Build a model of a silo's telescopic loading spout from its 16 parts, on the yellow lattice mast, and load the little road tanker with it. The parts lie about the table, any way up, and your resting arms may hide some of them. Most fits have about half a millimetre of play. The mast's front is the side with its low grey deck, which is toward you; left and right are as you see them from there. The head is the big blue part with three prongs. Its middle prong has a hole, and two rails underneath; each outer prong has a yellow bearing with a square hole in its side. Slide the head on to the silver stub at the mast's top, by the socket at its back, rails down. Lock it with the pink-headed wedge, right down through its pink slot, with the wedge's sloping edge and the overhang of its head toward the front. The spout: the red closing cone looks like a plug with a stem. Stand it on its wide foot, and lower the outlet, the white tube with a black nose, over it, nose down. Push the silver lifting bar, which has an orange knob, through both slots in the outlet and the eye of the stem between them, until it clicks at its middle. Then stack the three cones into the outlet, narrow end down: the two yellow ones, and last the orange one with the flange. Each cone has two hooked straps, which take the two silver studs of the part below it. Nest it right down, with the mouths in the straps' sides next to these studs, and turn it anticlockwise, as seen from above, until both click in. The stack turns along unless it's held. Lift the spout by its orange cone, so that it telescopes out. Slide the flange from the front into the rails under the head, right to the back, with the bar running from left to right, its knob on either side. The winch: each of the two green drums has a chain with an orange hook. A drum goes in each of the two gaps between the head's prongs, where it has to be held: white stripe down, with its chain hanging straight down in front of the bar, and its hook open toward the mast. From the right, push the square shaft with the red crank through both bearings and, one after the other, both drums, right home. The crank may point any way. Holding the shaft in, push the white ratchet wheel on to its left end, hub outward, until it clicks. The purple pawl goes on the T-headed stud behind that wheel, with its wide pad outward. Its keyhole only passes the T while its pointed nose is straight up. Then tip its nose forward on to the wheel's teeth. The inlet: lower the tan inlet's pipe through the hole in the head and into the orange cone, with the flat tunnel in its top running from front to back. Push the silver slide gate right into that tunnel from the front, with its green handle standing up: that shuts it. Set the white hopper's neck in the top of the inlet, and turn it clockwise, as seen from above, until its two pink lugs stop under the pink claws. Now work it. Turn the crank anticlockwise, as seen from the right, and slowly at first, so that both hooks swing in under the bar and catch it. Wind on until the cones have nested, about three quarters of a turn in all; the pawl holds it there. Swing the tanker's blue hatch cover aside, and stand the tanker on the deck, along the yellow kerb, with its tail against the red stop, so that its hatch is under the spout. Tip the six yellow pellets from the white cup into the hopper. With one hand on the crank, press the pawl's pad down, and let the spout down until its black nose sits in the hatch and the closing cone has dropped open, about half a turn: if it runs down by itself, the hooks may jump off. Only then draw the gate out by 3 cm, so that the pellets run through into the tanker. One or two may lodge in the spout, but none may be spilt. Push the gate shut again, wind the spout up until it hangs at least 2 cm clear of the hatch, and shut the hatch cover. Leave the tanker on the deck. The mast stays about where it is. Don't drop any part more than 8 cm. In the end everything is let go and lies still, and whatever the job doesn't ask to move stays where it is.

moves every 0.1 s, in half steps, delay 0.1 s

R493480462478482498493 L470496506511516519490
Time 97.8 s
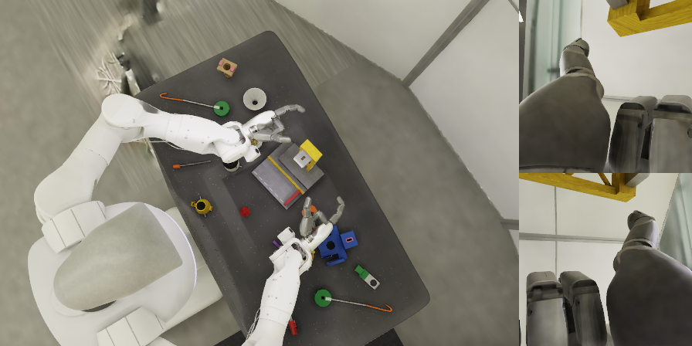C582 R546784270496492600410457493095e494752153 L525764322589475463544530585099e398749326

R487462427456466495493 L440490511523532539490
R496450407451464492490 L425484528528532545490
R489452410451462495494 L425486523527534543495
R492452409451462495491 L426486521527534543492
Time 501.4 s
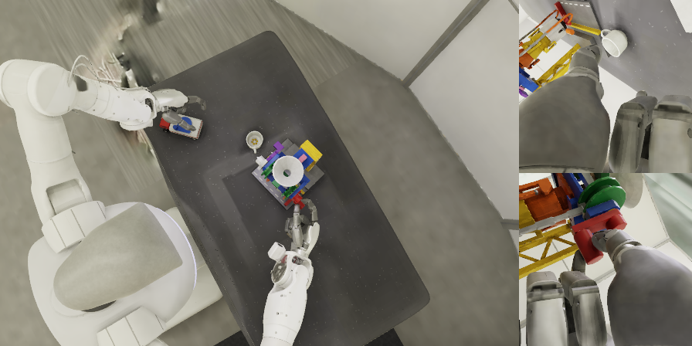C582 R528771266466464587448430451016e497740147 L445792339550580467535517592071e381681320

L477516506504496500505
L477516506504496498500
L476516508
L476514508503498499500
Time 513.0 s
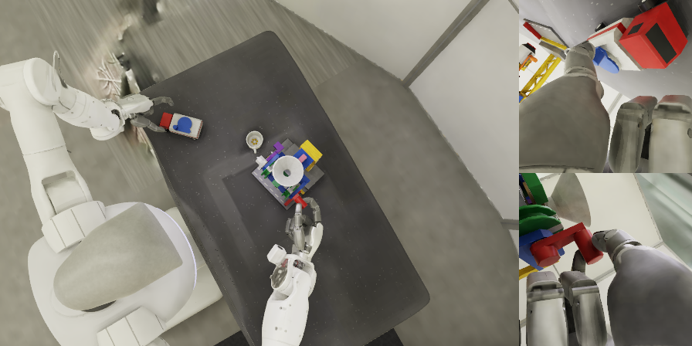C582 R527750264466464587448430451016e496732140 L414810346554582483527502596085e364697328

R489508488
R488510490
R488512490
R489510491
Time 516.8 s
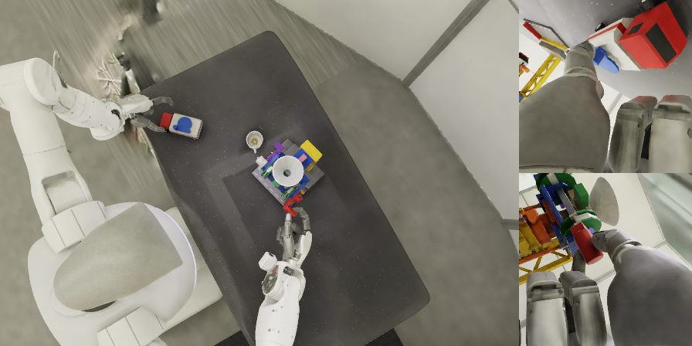C582 R522764259466465587448430451016e494735137 L414810346554582483527502596085e364697328

R501502503
R502502501
R501504503
hold
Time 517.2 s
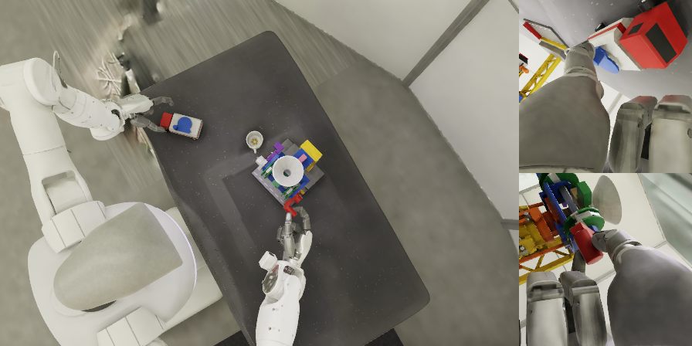C582 R522765259466465587448430451016e494736138 L414810346554582483527502596085e364697328

R501502503
R503504502
R502504504
R501504503
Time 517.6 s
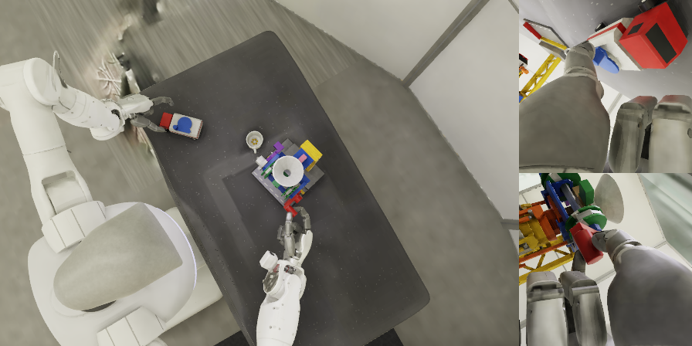C582 R522766260465464587448430451016e495736139 L414810346554582483527502596085e364697328

R500500500
hold
R500500500
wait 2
R501498498
R500496496
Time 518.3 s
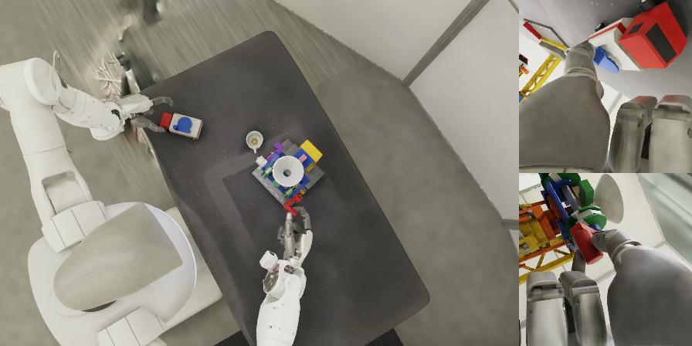C582 R522766260466464587448430451016e495736139 L414810346554582483527502596085e364697328

R499496497
R500500500
R500500500
hold
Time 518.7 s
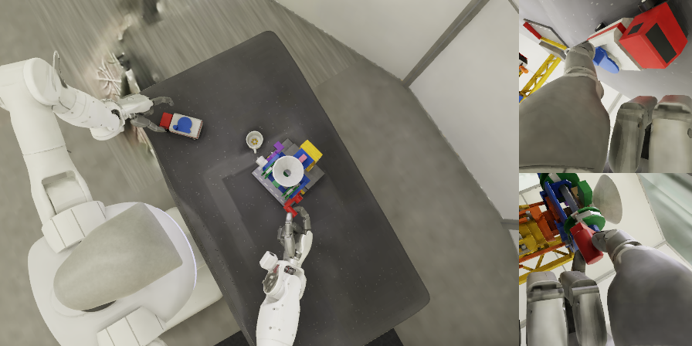C582 R522765259466464587448430451016e494736138 L414810346554582483527502596085e364698328

hold
R500500500500500500524 L509514497
R500500500500500500524 L516528494501498498500
R500498500500500500513 L517536492499498497500
L518536490
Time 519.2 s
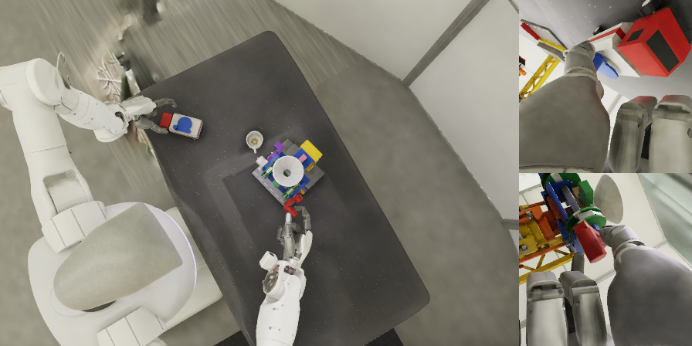C582 R522766259466465587448430451033e494736138 L416813345555582484527501596085e363701330

R512508474 L514530493499500497500e465542503
R521520449 L510524495e458540499
R504526464497494493500 L512520496499498497493
R485524490493488488500 L509518497499500497493
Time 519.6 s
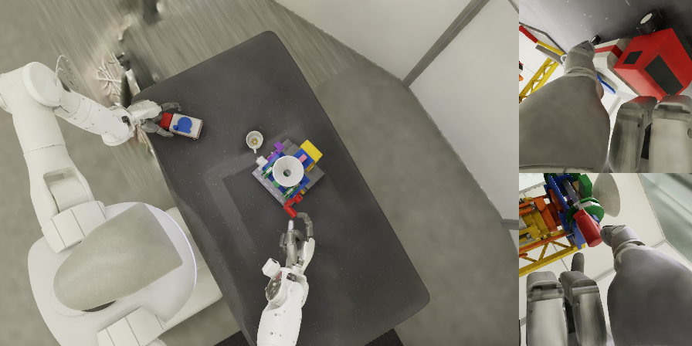C582 R524769253464466587448430451034e493736136 L419819344557581484527501596084e358709330

R453526529487480480500 L504510498498500499460
R428530556481472471500 L499504497500500500460
R420532565478468464500 L498496499500500500460e491498496
R420534560480468461500 L498496499500500500460
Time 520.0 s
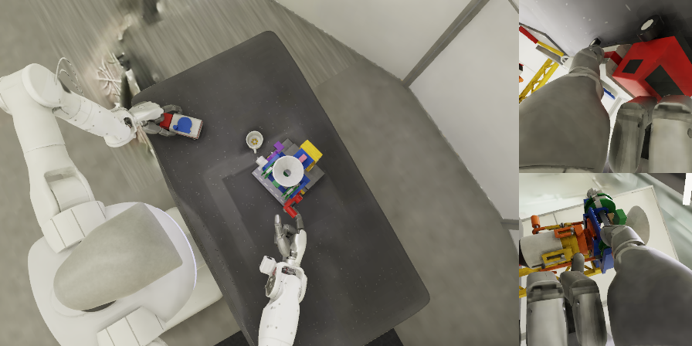C582 R513776260445484582444434450034e495736141 L420820343557580484527500596066e356712330

R421536556481468456500 L503498499500500500460
R421538556481468452500
R429536551483470449500
R433536547487470446500
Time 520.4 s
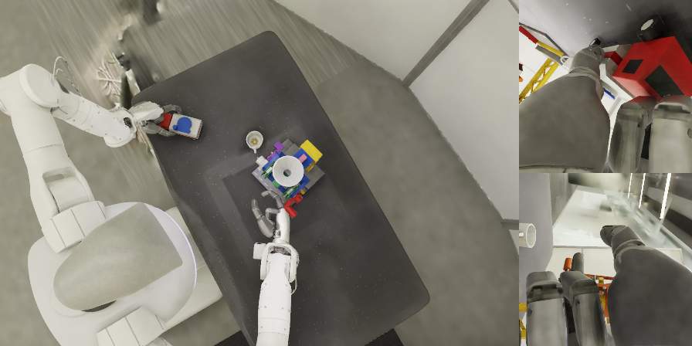C582 R496784272428518567436447445034e500734152 L420820343557580484527500596066e355712330

R443532544490470446500
R448528543493470445500
R455522540496472443496
R459520540499472442500
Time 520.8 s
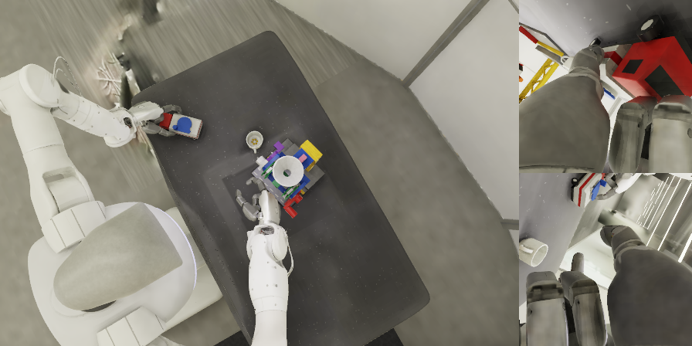C582 R484792280430553549431471433034e502729165 L420820343557580484527500596066e355712330

R464514541504472443500
R464508541506474442500 Le491502496
R479502525503486469500 Le491502496
R493498507502496494500
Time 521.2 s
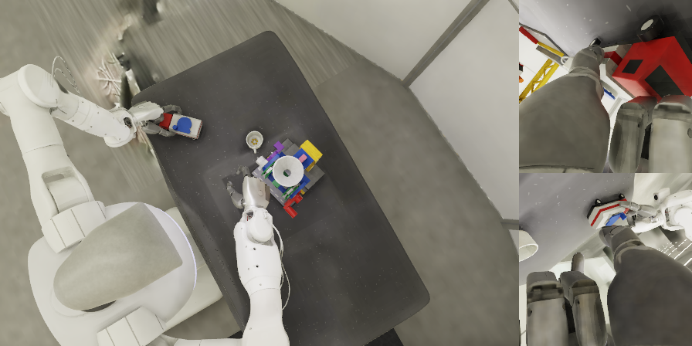C582 R478795288449576539439499421032e502724177 L420820343557580484527500596066e355712330

hold
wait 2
L503478499
L507458497
L519468496502506501490
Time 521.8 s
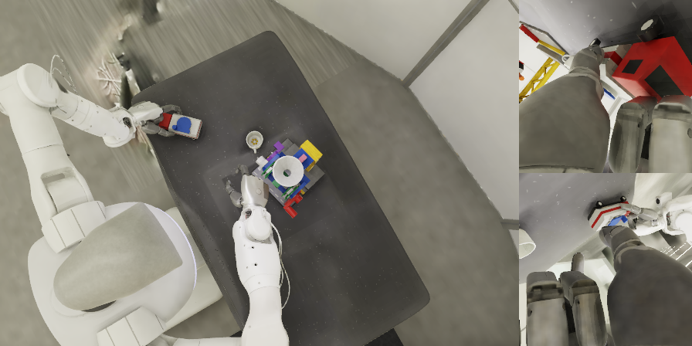C582 R477795289449577539439500421032e502723178 L420818342557580483527501596066e356710330

L526490493502510501490
L526498489500510500490
L525498490499508502490
L525498490499508502490
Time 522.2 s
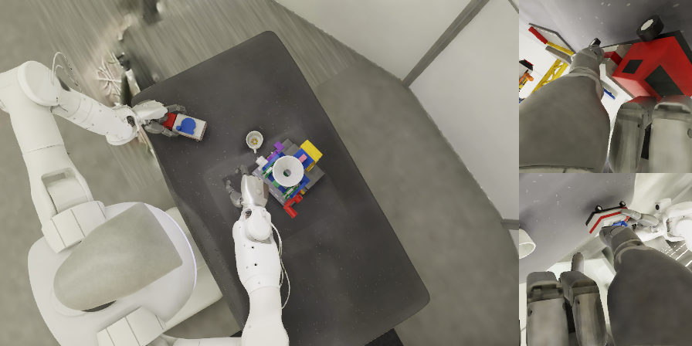C582 R477795289449577539439500421032e502723178 L426815341555581480532501595066e358707330

L525498490502508501490
L517500492
L517500489500506500490
L520500487499508502490
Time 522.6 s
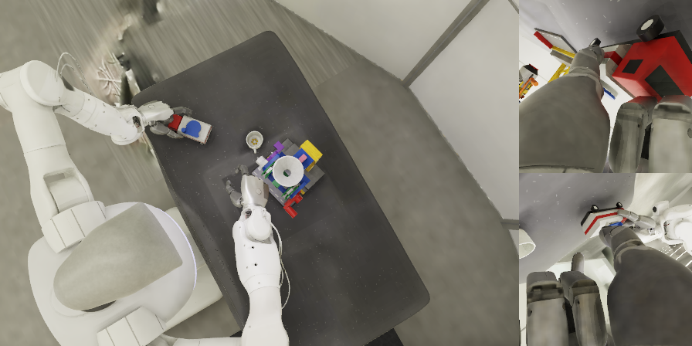C582 R477795289449577539439500421032e502723178 L430814339554581478537501593066e360707330

L523500486499508502490
L524500485500508500490e490512501
L523500486502506501490e486516500
L525498487500506500490
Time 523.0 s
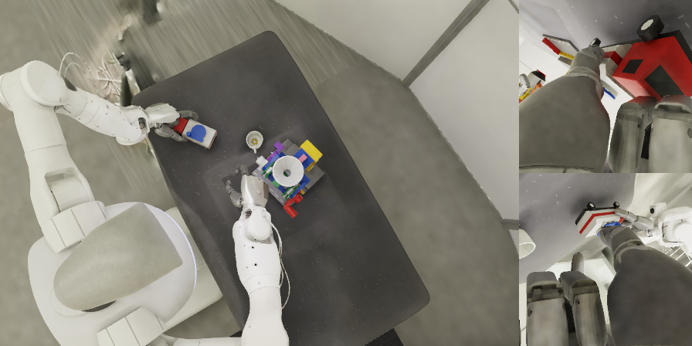C582 R477795289449577539439500421032e502723178 L435814336552582475542501591066e360708331

L517500489
L515502488499506502490
L520500484501506503490
L523498484502506501490e488516500
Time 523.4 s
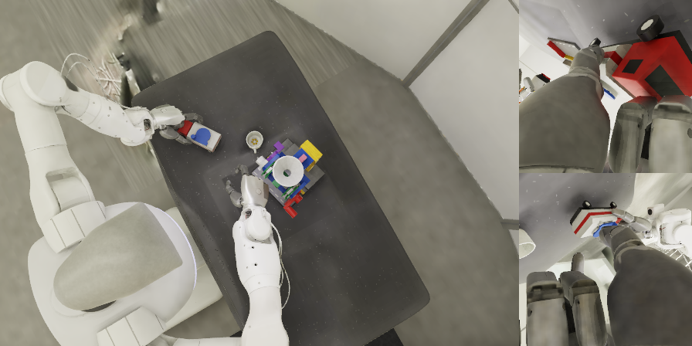C582 R477795289449577539439500421032e502723178 L439814333550582472546502589066e360710331

L523500484500508500490e484522499
L523500484500508500490
L521500483500506500490
L515502488
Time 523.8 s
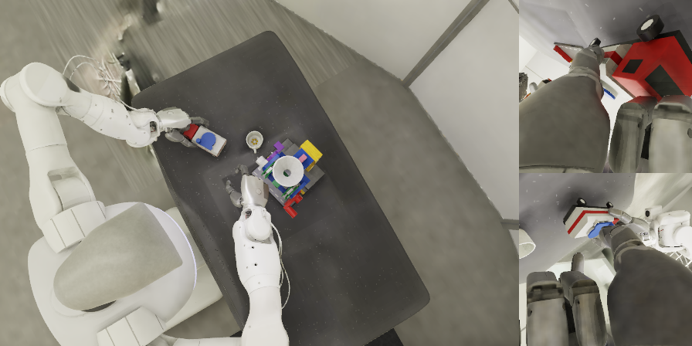C582 R477795289449577539439500421032e502723178 L444814329548582470551501586066e359713332

L513502487500506500490
L518500483500508500490e505508503
L520500480500508500490e508508503
L519502481499506502490
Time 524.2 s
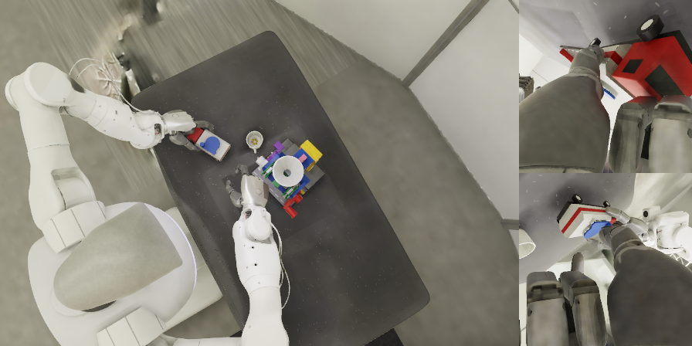C582 R477795289449577539439500421032e502723178 L448814326547582468555502584066e362714332

L522500481499506502490
L520500480500506500490
L513500487
L513500487500504500490
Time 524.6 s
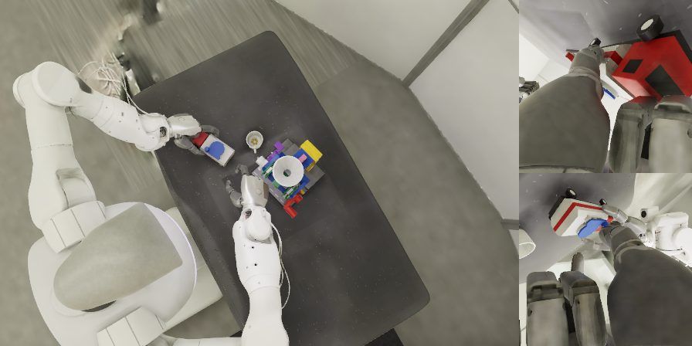C582 R477795289449577539439500421032e502723178 L452814322545582465558502581066e366714333

L518498483500506500490
L520498480500506500490e511508502
L520500480500506500490e511510502
L519502479500506500490
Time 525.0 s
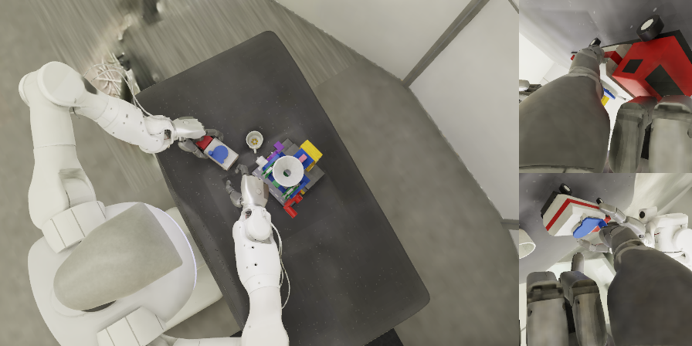C582 R477795289449577539439500421032e502723178 L456814319544582464562502579066e369714334

L519500479500506500490
L514498485
L514498485501504498490
L517498480501506498490
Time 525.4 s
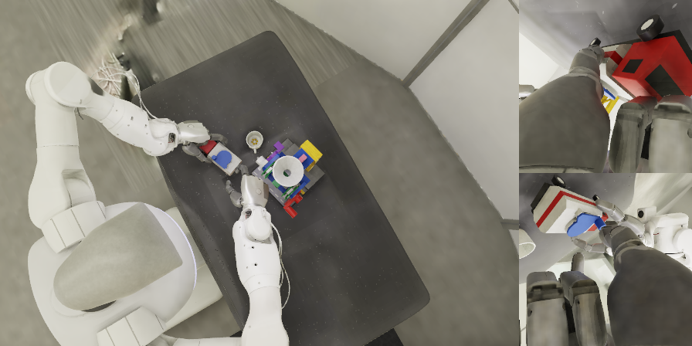C582 R477795289449577539439500421032e502723178 L459814315542582462564502577066e373715334

L519498479500506500490e511508502
L519498479500506500490e509510501
L515500481
L515498481499504497490
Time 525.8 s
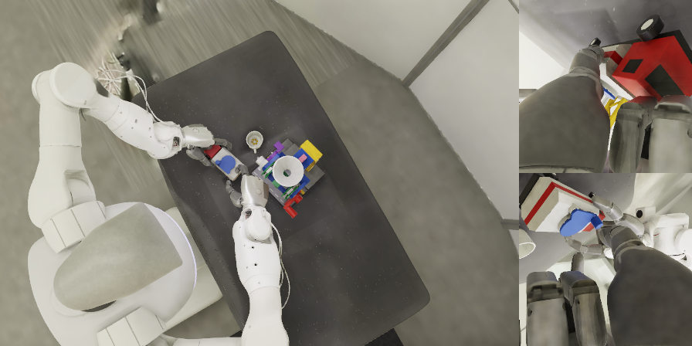C582 R477795289449577539439500421032e502723178 L463814311541582461567502574066e376716334

L515498484499504497490
L514498485
L511498486500504500490
L509498487
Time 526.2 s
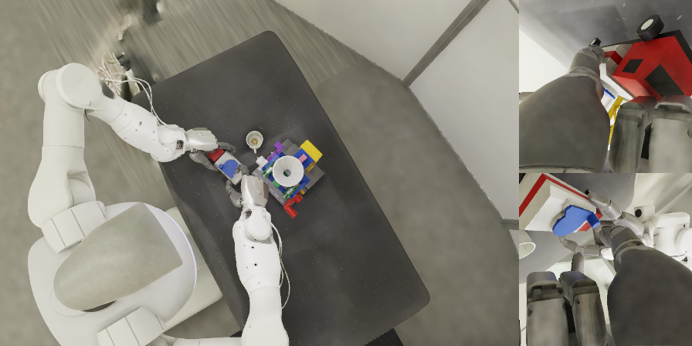C582 R477795289449577539439500421032e502723178 L466813307541582459569501572066e379716334

L509498489
L508498491501502498490e497510501
L508498491e494512501
L505500492
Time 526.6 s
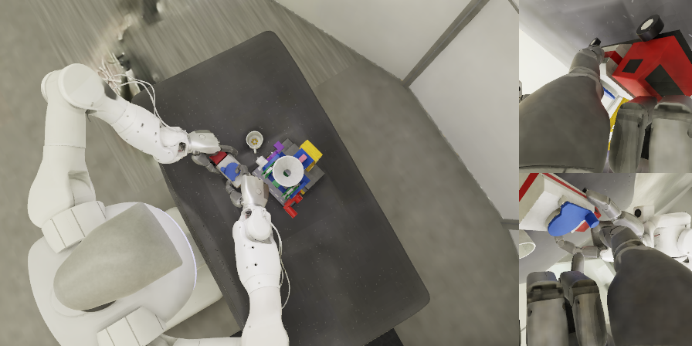C582 R477795289449577539439500421032e502723178 L467813305540582459571501571066e381717334

L505498492498502499490
L506498494
L506498494
L504498493500502500490
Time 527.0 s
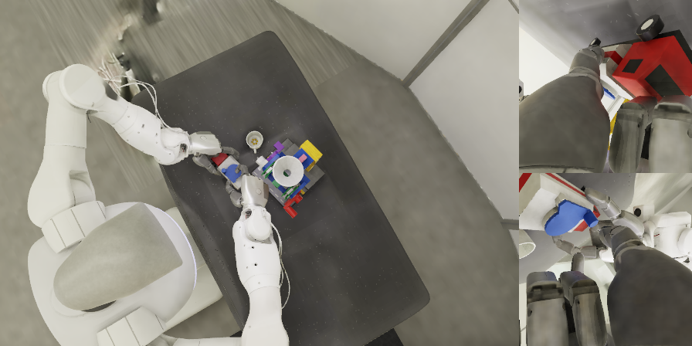C582 R477795289449577539439500421032e502723178 L468813303540581458571501570066e381718334

L504498493
L506498494
L506500494
L504500493501502498490e497510501
